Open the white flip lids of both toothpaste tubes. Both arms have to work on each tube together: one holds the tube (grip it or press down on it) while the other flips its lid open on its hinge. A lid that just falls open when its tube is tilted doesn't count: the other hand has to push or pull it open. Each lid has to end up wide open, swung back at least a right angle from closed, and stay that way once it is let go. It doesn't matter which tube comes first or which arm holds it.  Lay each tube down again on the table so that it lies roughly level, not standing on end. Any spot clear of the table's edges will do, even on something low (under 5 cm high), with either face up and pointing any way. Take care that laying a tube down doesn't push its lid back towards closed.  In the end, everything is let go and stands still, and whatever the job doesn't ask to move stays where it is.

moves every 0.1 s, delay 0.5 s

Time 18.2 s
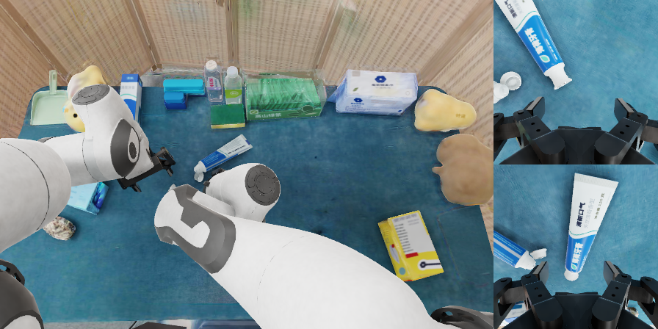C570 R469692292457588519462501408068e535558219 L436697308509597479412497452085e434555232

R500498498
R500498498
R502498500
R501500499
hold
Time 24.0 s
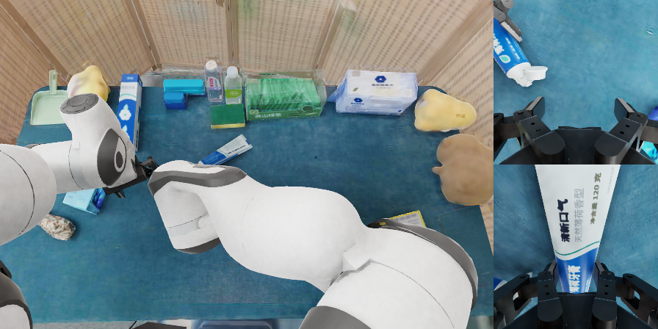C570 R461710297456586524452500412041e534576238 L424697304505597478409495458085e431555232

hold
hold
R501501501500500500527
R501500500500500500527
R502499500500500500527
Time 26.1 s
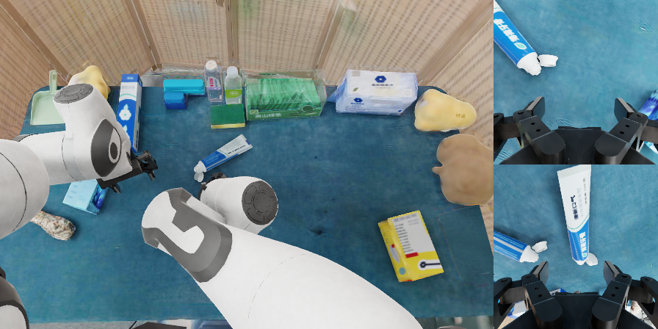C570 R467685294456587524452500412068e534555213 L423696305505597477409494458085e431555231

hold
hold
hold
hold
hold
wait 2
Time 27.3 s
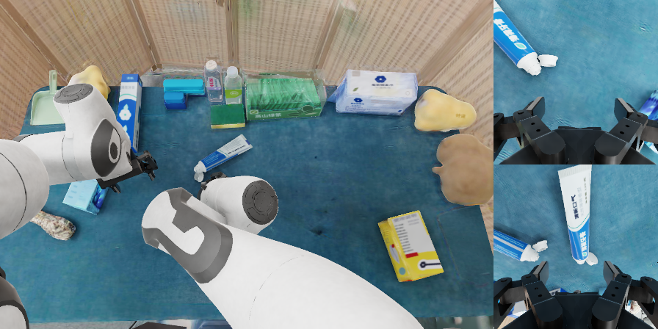C570 R467685294456587524452500412068e534555213 L423696305505597477409494458085e431555231

hold
hold
hold
hold
hold
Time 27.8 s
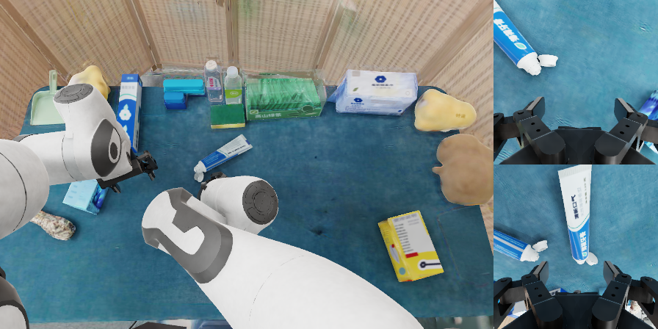C570 R467685294456587524452500412068e534555213 L423696305505597477409494458085e431555231

done
